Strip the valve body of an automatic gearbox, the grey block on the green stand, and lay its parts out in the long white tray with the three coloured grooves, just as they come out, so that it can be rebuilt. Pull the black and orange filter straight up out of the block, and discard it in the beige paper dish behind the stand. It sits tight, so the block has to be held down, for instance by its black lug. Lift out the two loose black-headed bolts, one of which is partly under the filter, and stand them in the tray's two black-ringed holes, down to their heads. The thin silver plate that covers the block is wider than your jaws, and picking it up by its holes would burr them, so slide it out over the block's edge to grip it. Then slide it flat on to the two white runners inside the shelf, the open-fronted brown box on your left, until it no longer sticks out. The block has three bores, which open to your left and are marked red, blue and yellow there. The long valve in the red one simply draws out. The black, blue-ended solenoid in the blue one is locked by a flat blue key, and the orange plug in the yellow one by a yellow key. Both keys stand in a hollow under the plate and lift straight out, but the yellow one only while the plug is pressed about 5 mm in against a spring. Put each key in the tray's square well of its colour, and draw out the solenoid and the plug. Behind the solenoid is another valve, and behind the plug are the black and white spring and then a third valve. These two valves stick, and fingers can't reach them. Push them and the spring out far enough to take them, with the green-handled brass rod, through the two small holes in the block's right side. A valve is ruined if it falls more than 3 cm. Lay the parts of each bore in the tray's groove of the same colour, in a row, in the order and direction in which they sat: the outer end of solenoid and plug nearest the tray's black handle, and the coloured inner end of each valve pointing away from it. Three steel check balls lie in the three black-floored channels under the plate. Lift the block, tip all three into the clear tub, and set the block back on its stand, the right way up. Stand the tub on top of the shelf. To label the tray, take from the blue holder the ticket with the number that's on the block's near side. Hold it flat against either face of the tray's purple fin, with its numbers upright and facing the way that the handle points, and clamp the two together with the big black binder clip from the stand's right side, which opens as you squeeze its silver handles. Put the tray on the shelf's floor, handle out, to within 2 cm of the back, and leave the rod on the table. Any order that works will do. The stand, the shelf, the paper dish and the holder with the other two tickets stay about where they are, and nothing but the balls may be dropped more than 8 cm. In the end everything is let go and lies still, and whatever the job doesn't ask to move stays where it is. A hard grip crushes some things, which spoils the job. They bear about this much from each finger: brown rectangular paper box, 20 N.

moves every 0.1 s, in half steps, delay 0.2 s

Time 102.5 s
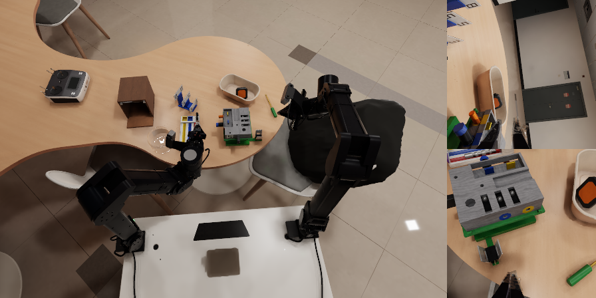C562 R546691391428564527536500593000 L474689377503509600523403509012

L542512483499498488500
L539518485499498488507
L550526484499498486507
L564536477497500486500
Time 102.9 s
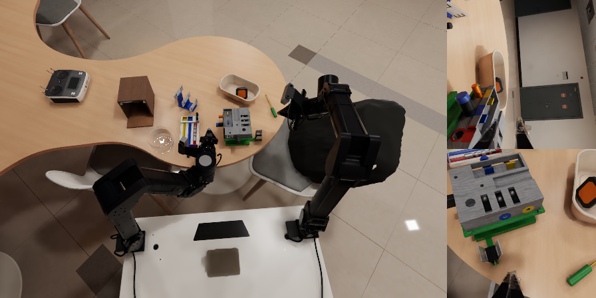C562 R546691391428564527536500593000 L484693373503511599517402510018

L539520485499500488500
L537520487499498488511
L549528486499498486511
L560534481497500486506
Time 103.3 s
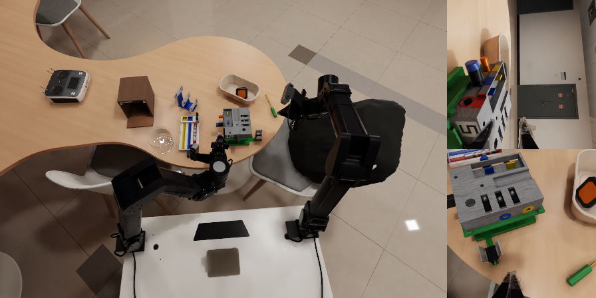C562 R546691391428564527536500593000 L494699371503512599511401511027

L539522485499500488500
L529518490499498490507
L527518492499498492507
L529518488499500492505
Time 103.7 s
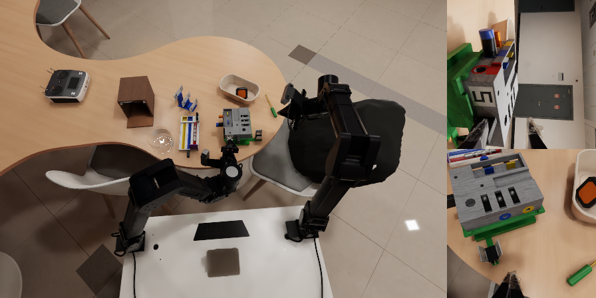C562 R546691391428564527536500593000 L502704368504512599506401512034

L523514490499500494500
L519512494499498494500
L510508497
L508508495
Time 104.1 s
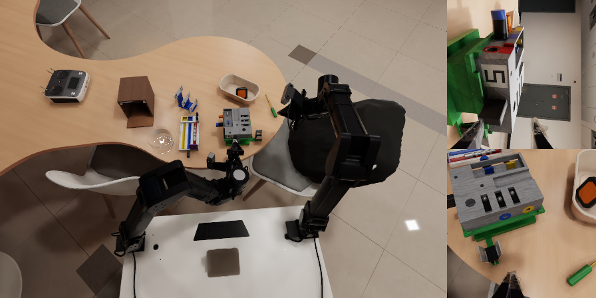C562 R546691391428564527536500593000 L507706367505513599503401513037

L508506495500500496500
L512506495
L512506495
L512506495499500494500
